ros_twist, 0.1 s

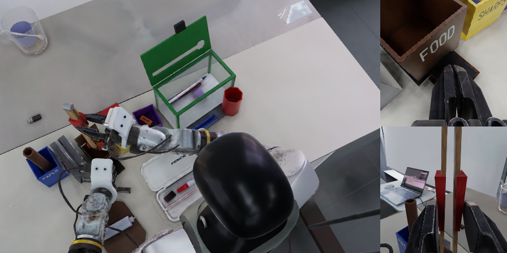R 341 176 224, 68 73 5, 73 -68 0, 21. L 289 169 20, 67 -42 -61, -53 -85 0, 0. Camera -51 124 968, 34 -19 -92, -49 -87 0

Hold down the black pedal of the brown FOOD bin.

right_twist: {linear: {x: 0.000, y: 0.003, z: -0.039}, angular: {x: 0.00, y: 0.00, z: 0.00}}
right_gripper: {position: 0.000}
left_twist: {linear: {x: 0.000, y: 0.000, z: 0.000}, angular: {x: 0.00, y: 0.00, z: 0.00}}
left_gripper: {position: 0.000}
